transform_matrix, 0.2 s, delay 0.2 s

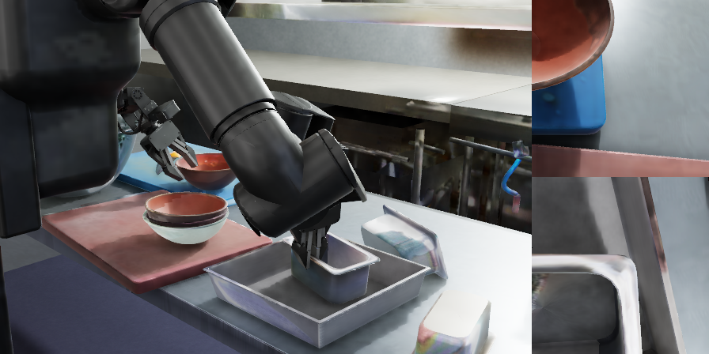R 317 -208 73, 14 18 -97, 95 -28 9, 13. L 478 326 91, 42 -42 -80, -89 -5 -45, 44. Camera -495 -894 533, 69 67 -29, 70 -72 0
right matrix: 0.261 0.955 0.142 0.317 0.943 -0.284 0.175 -0.208 0.208 0.088 -0.974 0.073; gripper: 0.013
left matrix: -0.144 -0.894 0.425 0.478 -0.907 -0.053 -0.419 0.326 0.396 -0.446 -0.803 0.091; gripper: 0.044

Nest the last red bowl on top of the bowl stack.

right matrix: 0.261 0.955 0.143 0.316 0.943 -0.284 0.175 -0.208 0.207 0.089 -0.974 0.074; gripper: 0.042
left matrix: -0.146 -0.896 0.420 0.478 -0.906 -0.049 -0.420 0.327 0.397 -0.442 -0.805 0.091; gripper: 0.000
